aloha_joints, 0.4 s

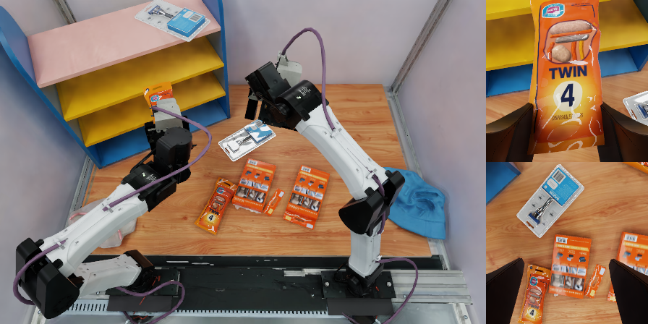R joints 41 110 128 -70 30 45, 380 -57 297, 71 -3 -70, -18 -97 -14, 89. L joints -39 64 56 -9 -55 -12, 333 218 294, 93 31 -19, 30 -95 -7, 50. Camera -159 0 965, 51 2 -86, 1 -100 -2
[-0.675, 1.120, 0.969, -0.166, -0.968, -0.202, 0.56, 0.711, 1.926, 2.226, -1.228, 0.518, 0.782, 0.99]

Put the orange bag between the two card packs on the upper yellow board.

[-0.605, 1.179, 1.158, -0.397, -0.927, -0.322, 0.09, 0.711, 1.926, 2.226, -1.229, 0.518, 0.782, 1.00]
